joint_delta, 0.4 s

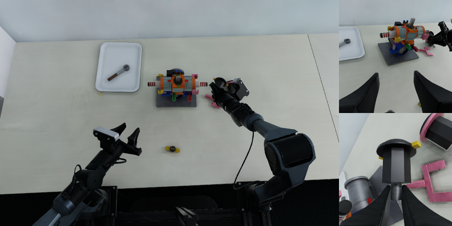R joints 18 101 -43 -16 -13 81, 406 -175 93, 70 20 -69, -47 -60 -65, 14. L joints -35 42 -12 -41 -4 26, 224 162 201, 80 -47 -37, -40 -88 23, 54. Camera -5 42 993, 34 -2 -94, -3 -100 1

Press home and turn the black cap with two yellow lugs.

R496298418900906386486 L547619352450725254500
